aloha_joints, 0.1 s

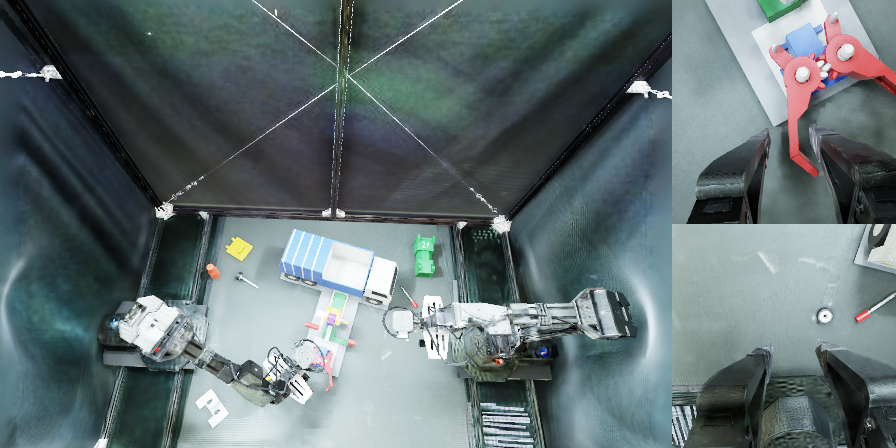R joints 0 -32 39 0 71 2, -6 -241 191, 0 17 -98, 100 0 0, 32. L joints -27 16 25 41 50 -105, -84 82 42, 40 -32 -86, -65 -76 -2, 31. Camera -218 11 1257, 44 -2 -90, 3 -100 3
[-0.478, 0.287, 0.440, 0.707, 0.867, -1.824, 0.50, 0.006, -0.554, 0.687, 0.000, 1.245, 0.030, 0.51]

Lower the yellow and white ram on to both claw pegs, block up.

[-0.526, 0.213, 0.419, 0.661, 0.959, -1.801, 0.51, 0.006, -0.554, 0.687, 0.000, 1.245, 0.030, 0.50]
